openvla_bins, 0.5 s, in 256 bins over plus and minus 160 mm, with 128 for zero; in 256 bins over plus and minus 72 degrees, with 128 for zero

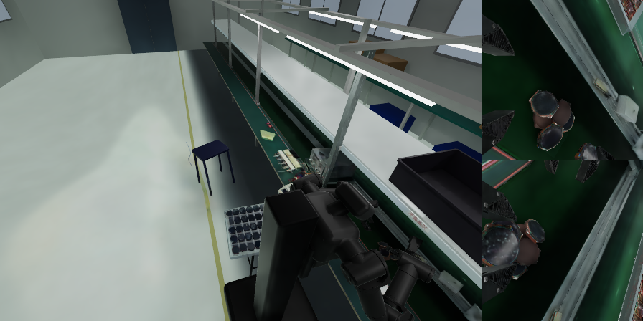R 907 539 1312, 29 15 95, 84 44 -32, 56. L 854 435 1467, 61 78 17, -51 54 -67, 71. Camera 1350, 0 -78 -63

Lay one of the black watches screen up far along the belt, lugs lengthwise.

149 176 83 130 149 134 35 153 152 112 101 145 141 177
